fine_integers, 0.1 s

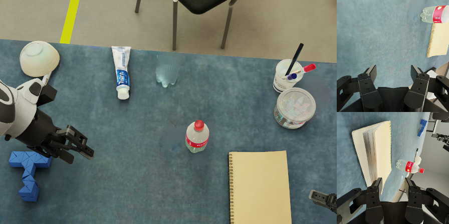R 245 -392 121, 41 80 -44, 1 48 88, 40. L 316 151 150, -21 -59 -78, 1 -80 60, 60. Camera 48 -63 1008, 41 2 -91, 4 -100 0
24545,-39207,12147,3083,23823,14128,4027,31601,15093,15047,24809,-779,-2606,6016

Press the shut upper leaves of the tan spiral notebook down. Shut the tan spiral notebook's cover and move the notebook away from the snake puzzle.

24234,-39456,11664,3251,23950,14029,4037,31588,15068,15067,24808,-771,-2613,5981
